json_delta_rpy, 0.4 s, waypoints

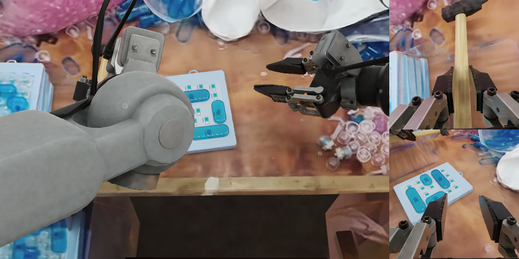R 677 -82 84, 40 74 -54, 88 -47 0, 39. L 672 158 49, 52 33 -79, -5 -91 -41, 16. Camera 302 9 708, 43 1 -90, 0 -100 -1

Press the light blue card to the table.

{"right": {"position": {"x": 0.3, "y": -0.8, "z": -0.1}, "rotation": {"roll": 0.0, "pitch": -0.1, "yaw": 0.0}, "grip": 0.40}, "left": {"position": {"x": 3.9, "y": 7.9, "z": -21.0}, "rotation": {"roll": 3.4, "pitch": -0.5, "yaw": 0.4}, "grip": 0.00}}
